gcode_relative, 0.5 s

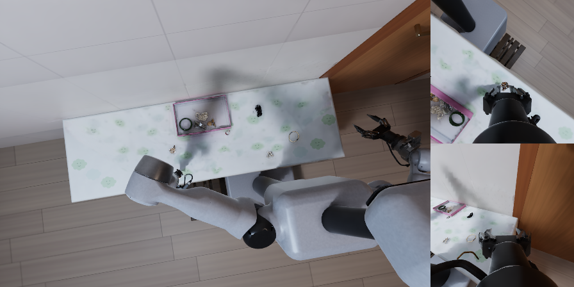R 288 -438 231, 71 33 -62, 40 -92 -3, 88. L 161 510 74, 0 0 -100, -60 80 0, 30. Camera 212 297 1284, 8 -2 -100, -17 -99 0

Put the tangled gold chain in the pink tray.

T2 G91 G1 X19.7 Y-21.6 Z4.3 A0.0 B0.0 C-0.9 S25.6
